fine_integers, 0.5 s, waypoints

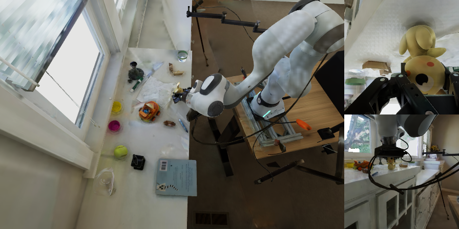R 551 -80 65, 25 -72 -64, 94 33 0, 46. Camera 701 471 914, -9 -44 -89, -98 20 0
55106,-8001,6452,13648,19169,-6351,4611

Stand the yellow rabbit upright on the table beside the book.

54910,-7960,9252,13611,19191,-6460,525
